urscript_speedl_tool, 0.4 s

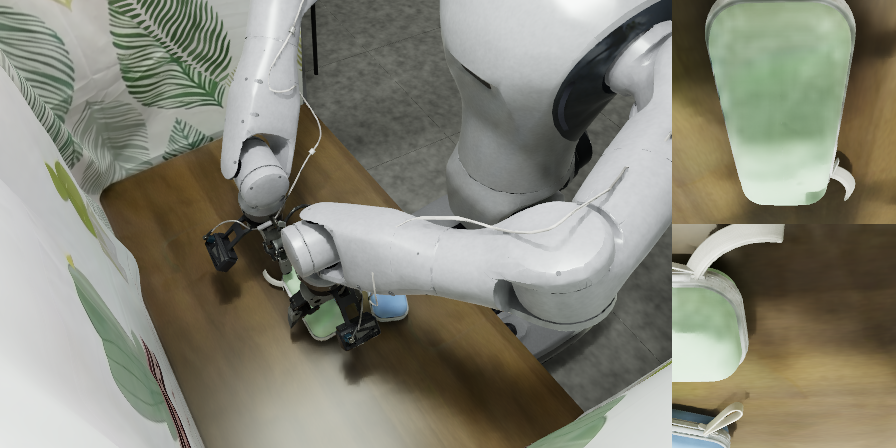R -131 796 494, 0 100 0, -48 0 88, 120. L -30 801 366, -2 100 2, -88 0 -48, 120. Camera 873, -1 82 57, 100 1 0

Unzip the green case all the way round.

speedl(in_tool([0.000, 0.000, 0.000, 0.00, 0.00, 0.00]), a=5) # right
rq_move(0) # right
speedl(in_tool([0.008, -0.004, 0.072, 0.01, -0.01, -0.01]), a=5) # left
rq_move(26) # left
